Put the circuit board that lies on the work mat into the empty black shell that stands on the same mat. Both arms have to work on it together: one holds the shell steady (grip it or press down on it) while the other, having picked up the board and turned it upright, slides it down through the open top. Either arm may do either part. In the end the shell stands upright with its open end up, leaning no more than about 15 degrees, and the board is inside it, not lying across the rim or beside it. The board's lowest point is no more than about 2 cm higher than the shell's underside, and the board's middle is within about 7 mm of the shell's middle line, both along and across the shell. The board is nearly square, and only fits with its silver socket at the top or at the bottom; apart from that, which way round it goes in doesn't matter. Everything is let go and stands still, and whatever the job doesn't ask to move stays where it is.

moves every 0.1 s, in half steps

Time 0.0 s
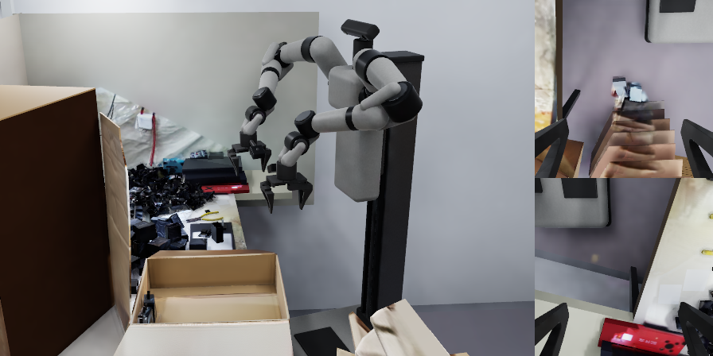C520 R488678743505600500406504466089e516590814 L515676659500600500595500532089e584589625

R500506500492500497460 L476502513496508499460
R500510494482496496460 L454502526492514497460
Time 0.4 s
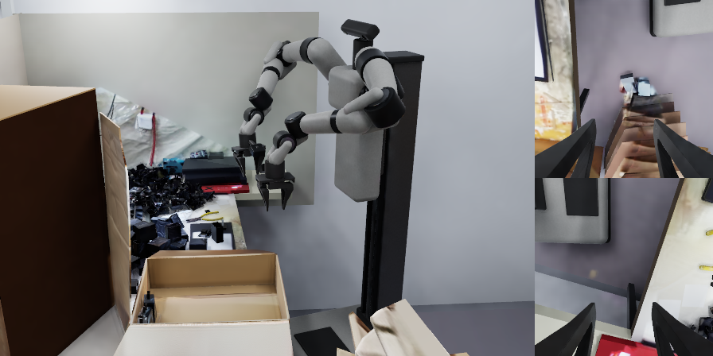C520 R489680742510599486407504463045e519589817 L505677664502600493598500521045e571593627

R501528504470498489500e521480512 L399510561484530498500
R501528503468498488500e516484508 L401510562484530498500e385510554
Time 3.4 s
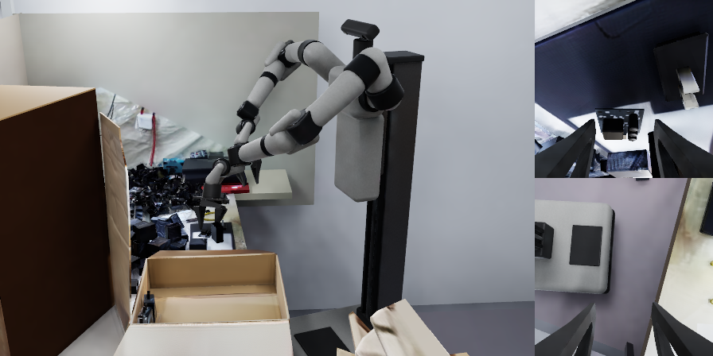C520 R489688742523586454409503459045e523590820 L457707691491593464596500474046e528616667

L498510506
L497504503
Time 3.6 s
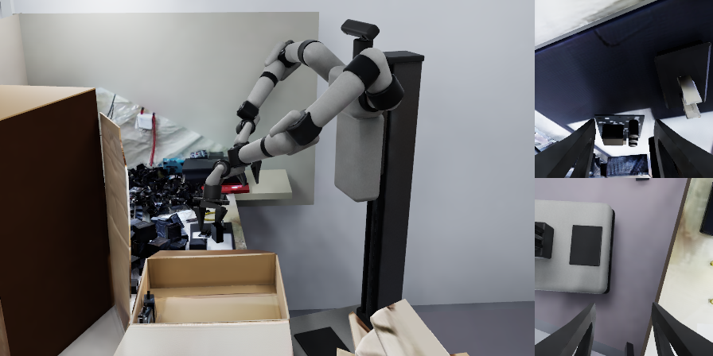C520 R489688742523586454409503459045e523590820 L457707691491593464596500474046e528617668

L497500503
L495498502
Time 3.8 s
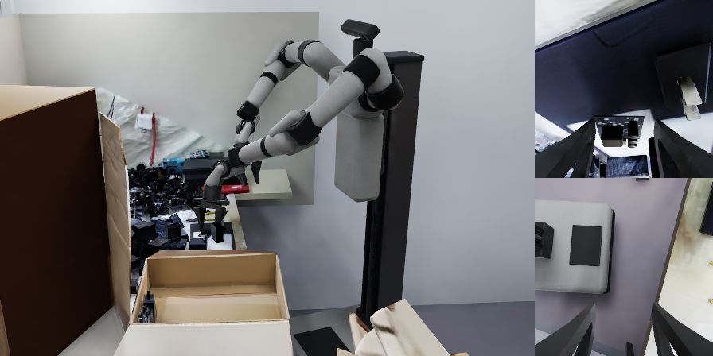C520 R489688742523586454409503459045e523590820 L457708691490593464596500473046e528617668

L496498505
L497498503
hold
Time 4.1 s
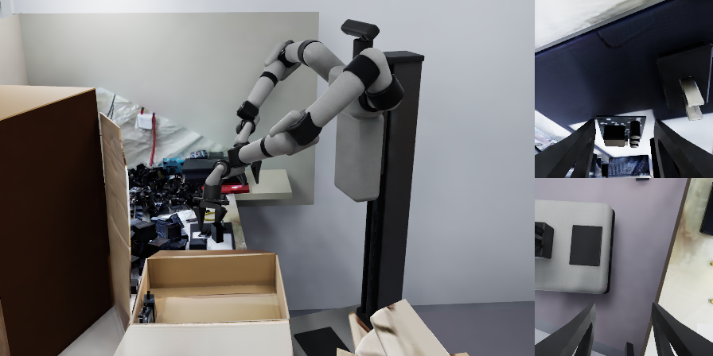C520 R489688742523586454409503459045e523590820 L456708691490593464596500473046e528617668

hold
hold
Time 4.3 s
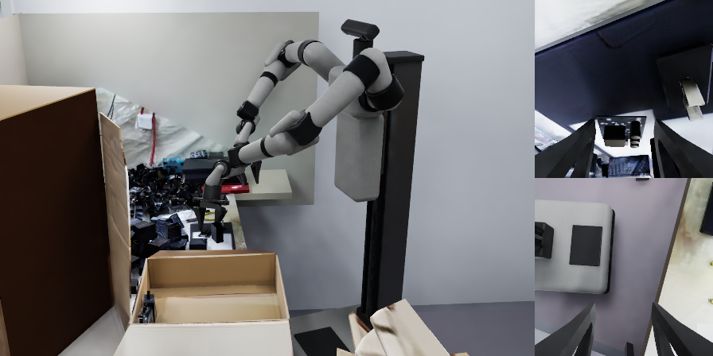C520 R489688742523586454409503459045e523590820 L456708691490593464596500473046e528617668

L498500499500500500480
L498500499500500500480
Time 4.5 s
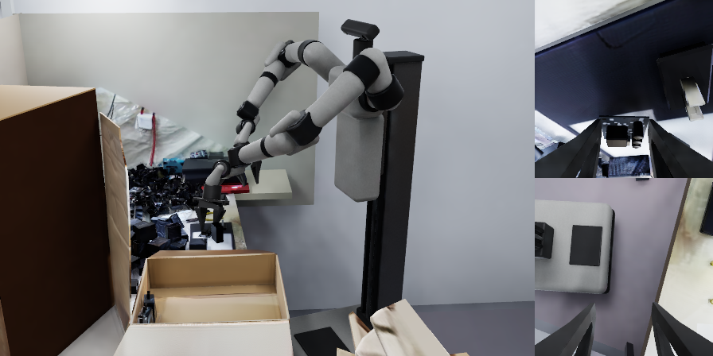C520 R489688742523586454409503459045e523590820 L456708691490593464596500473035e528617668

L499500502500500500490
L499500502500500500492
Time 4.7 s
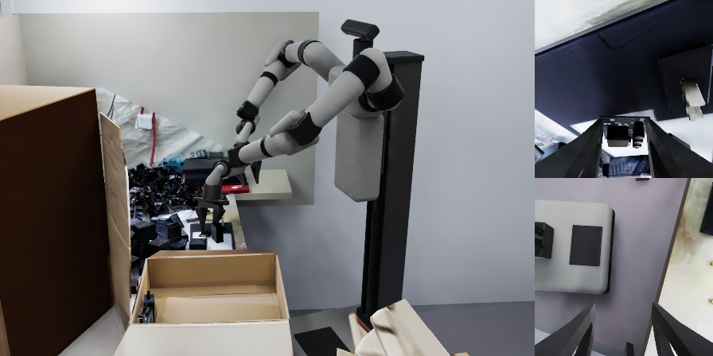C520 R489688742523586454409503459045e523590820 L456707691490593464596500473034e528617668

L500500500500500500492
L501500498500500500492
L500472500
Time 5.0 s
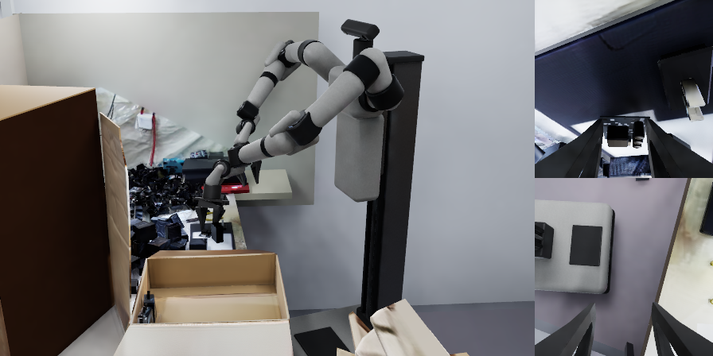C520 R489688742523586454409503459045e523590820 L456707692489593464596500472034e527616668

L500444500
R493500489496498499500 L499410497513484498490
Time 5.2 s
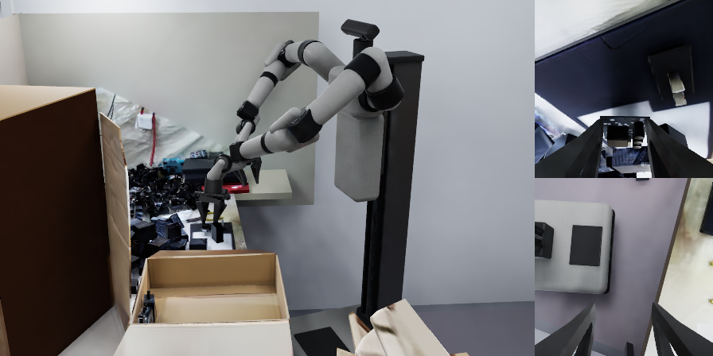C520 R488688742523586454409503460045e522590820 L457702694490594467596500472034e528613666

R489500477492498497500 L498396489525468494490
R484502462489498496500 L497408480531460496490
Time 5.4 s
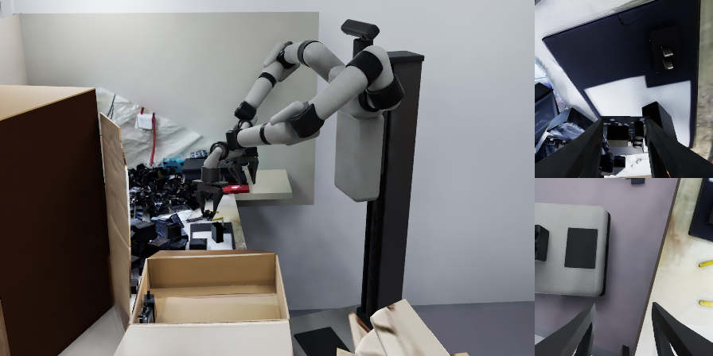C520 R486687740523584451408501460045e521592819 L456691694495597476599501484034e529609661

R485504452486498493500 L503430480535458498490
R482506449484496490500 L512458483538458501490
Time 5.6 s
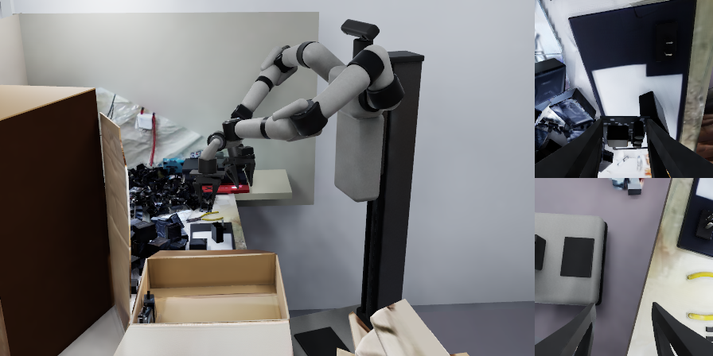C520 R483687735524581447409501459045e519595818 L456684692497599488600503499034e531607657

R485506448484496490500 L515472482537458503490
R484508450486496491500 L519494481538458505490
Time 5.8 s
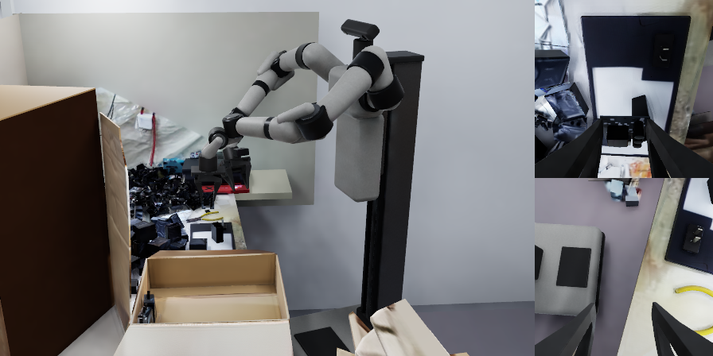C520 R480688730527577443409501459045e516600816 L457681691496600501599504514034e534609651

R486508450486496491500 L518504479537458509490
R482508449486496493500 L519510477536458513490
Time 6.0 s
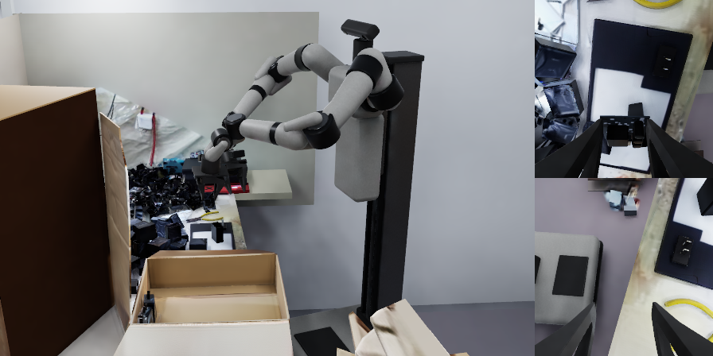C520 R478688726528574439409501458045e514604814 L458680690489598514596506529034e539614646

R485510448484496490500 L523510478535458515490
R487510448484496490500 L523510478532458518490
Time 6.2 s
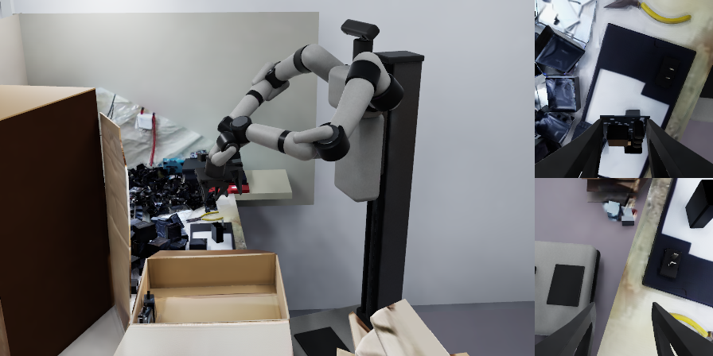C520 R475689721531570435409500458045e512609811 L459680688479595523590509544034e546622642

R487510448484498490500 L523512478529458519490
R487510448484496490500 L524514481529458521490
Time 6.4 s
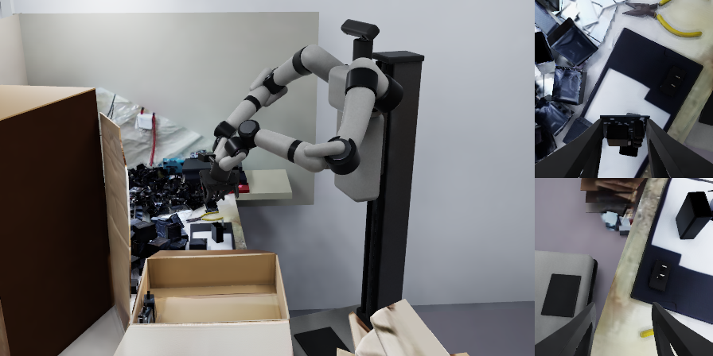C520 R472690716532565432409500458045e510614808 L459679686467590529581512558034e553630640

R484510450486496491500 L523514483527458525490
R485510448486496491500 L524514485525458526490
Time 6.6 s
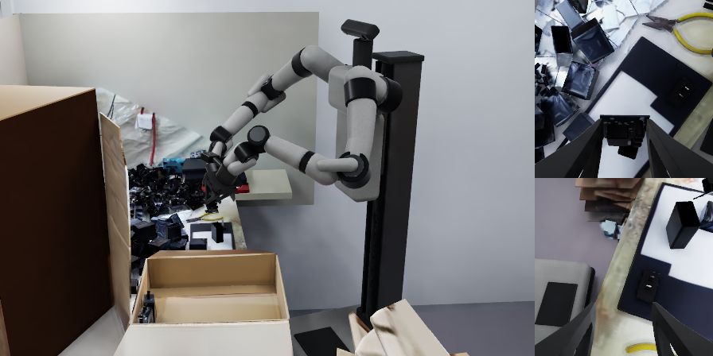C520 R470691712534561429410501457045e508618805 L460679683452582530570515570034e562641641

R486510446484496492500 L526516488522460527490
R487510448484496492500 L522514491519460530490
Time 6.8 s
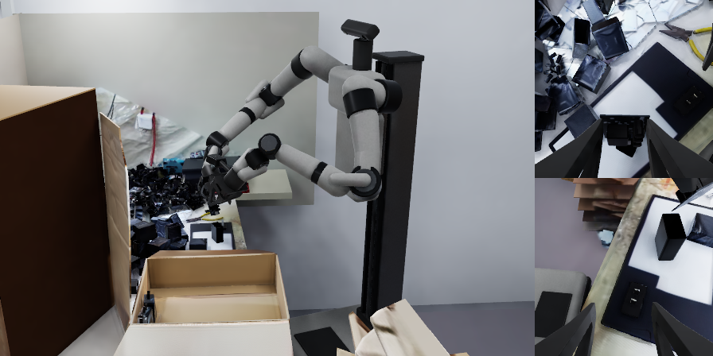C520 R467692707536556426410500457045e507623800 L462680680439575527556517581034e570651646

R489512449486496491500 L519514494516458531490
R487512448486496491500 L513508500514460533490e575572574
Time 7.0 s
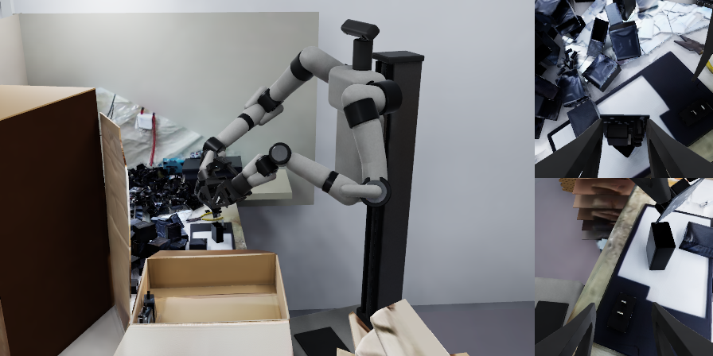C520 R464692702537551423410500457045e506628796 L463681680427566520542519589034e578659653

R485512448486496493500 L510506497511460536490e568556576
R487514448486496493500 L506502494506458536490
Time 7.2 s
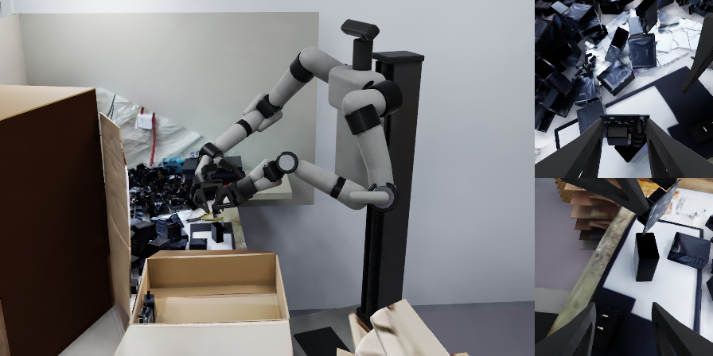C520 R462693697539546420410500457045e505632790 L463681678417555509525522594034e585665660

R487516448486494493500 L507506498504458536490
R491512454488494493500 L504502501502466530490
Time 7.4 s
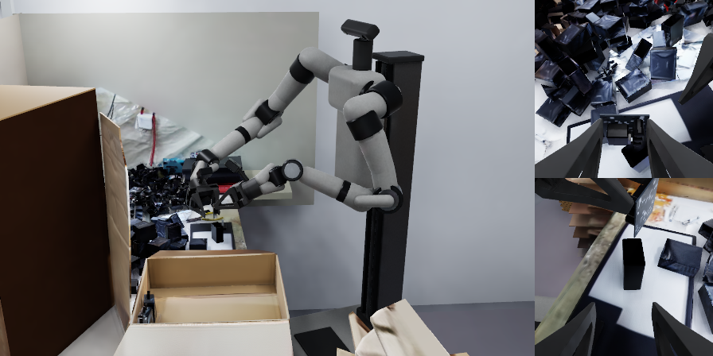C520 R459694693540541418410500456045e504636784 L464680677410543497508524597034e589669668

R497510461491496495500 L502506505503472522490
R504506476495496496500 L500502500502484513490
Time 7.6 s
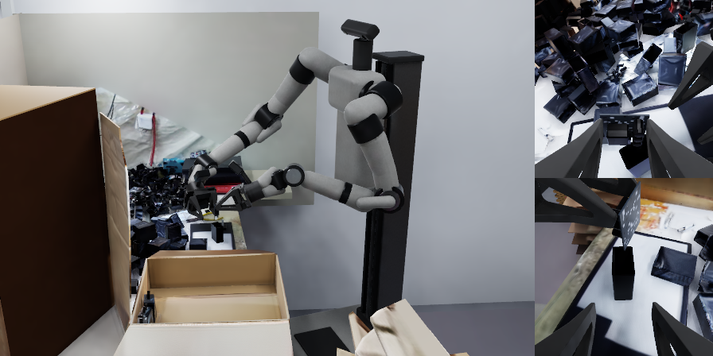C520 R458695689541538417410500456045e504638779 L464681678408537489498523597034e591671673

R507506492 L499498504501496504490e504506523
R506504500 L500498500e502502511
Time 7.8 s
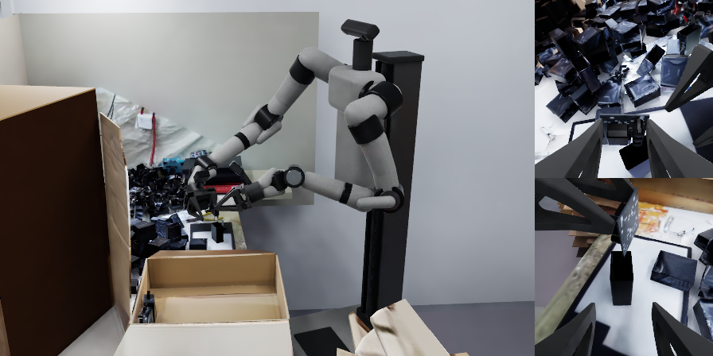C520 R458695689541537417410500455045e504638778 L464681677408536488496524597034e591671675

R506506502
R506504502
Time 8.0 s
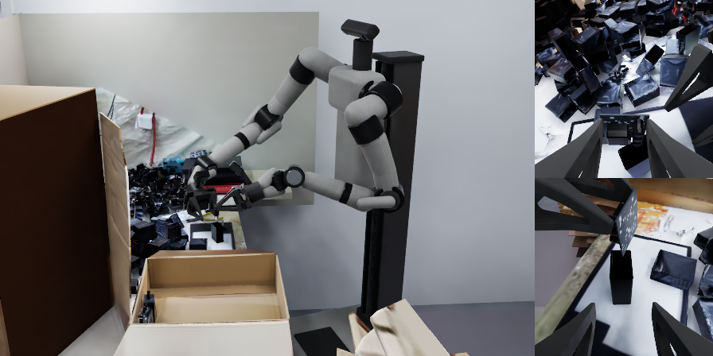C520 R458695689542537417411500455045e504638778 L464681678408536488496524597034e592671676

R506506502
R504504501
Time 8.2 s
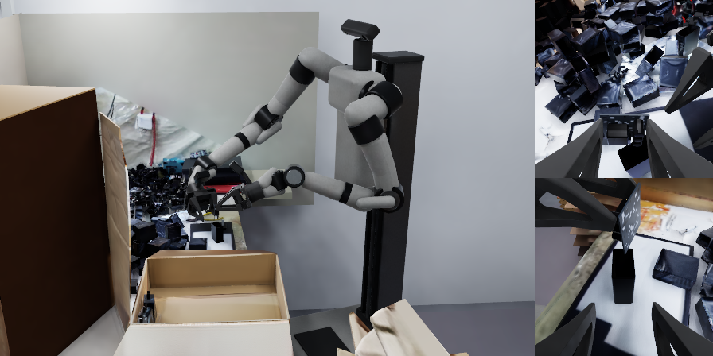C520 R459695689542537417411500455045e504638778 L464681678407536488497524597034e592671676

R504502499
hold
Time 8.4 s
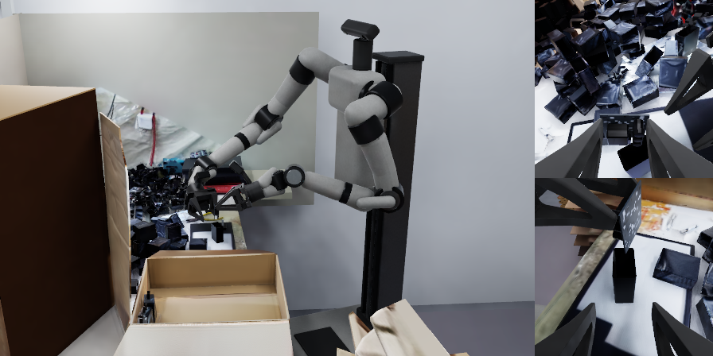C520 R459696689542537417411500455045e504639778 L464681678407536488497524597034e592671676

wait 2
R505506491
R509512480
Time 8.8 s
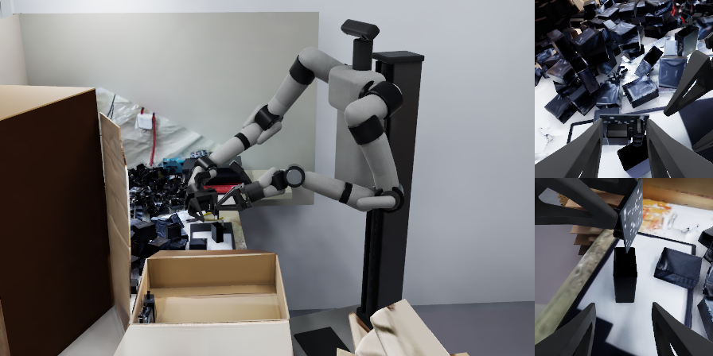C520 R459696688543538418411500454045e504639777 L464681678407536488497524597034e592671676

R515518465
R517522459500500500500 Le504506525
